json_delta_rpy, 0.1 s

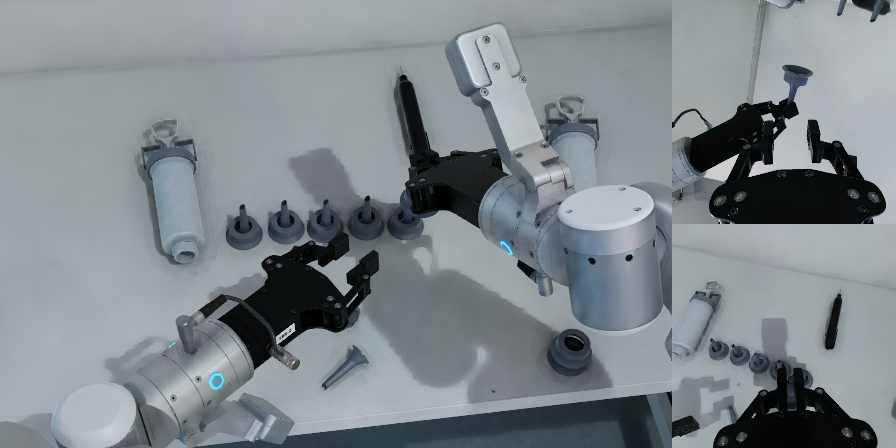R 632 -54 174, 79 34 -51, 39 -92 -1, 6. L 553 18 148, 67 -73 -12, 71 68 -21, 28. Camera 110 57 802, 59 -4 -81, -6 -100 0

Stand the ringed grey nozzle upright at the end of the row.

{"right": {"position": {"x": 13.2, "y": -8.6, "z": -21.1}, "grip": 0.00}, "left": {"position": {"x": 2.2, "y": 0.8, "z": -8.4}, "rotation": {"roll": 0.7, "pitch": 8.9, "yaw": 3.4}, "grip": 0.39}}
